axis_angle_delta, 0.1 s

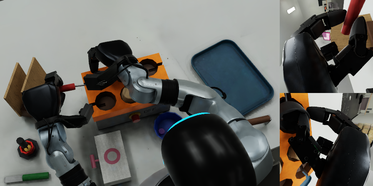R 392 66 128, 13 33 -93, 95 21 21, 2, tips 14 83 127, 15 87 126, -36 41 63. L 382 176 128, 59 -25 -77, -74 20 -64, 16, tips 5 -77 128, 5 -96 128, -41 -45 60. Camera -69 135 950, 40 -17 -90, -39 -92 0

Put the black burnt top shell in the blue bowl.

right position: -0.1 0.0 0.5; rotation: 0.47 0.53 0.71 0.4; gripper: 0.0; index: 0.0 0.0 0.0
left position: 0.0 0.0 0.0; rotation: 0.66 -0.75 0.06 0.1; gripper: 0.0; index: 0.0 0.0 0.0
